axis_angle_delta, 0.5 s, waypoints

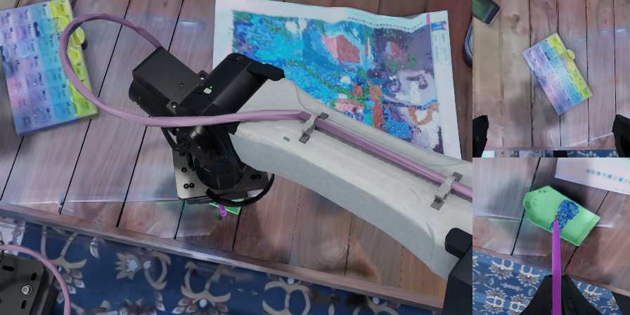R 173 19 101, 0 -1 -100, 37 -93 1, 6. L 276 353 317, 45 -1 -89, 1 -100 2, 90. Camera -5 5 717, 34 0 -94, 21 -97 8

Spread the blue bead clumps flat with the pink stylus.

right position: 0.3 0.4 -2.3; rotation: -0.09 0.07 0.99 6.9; gripper: 0.0
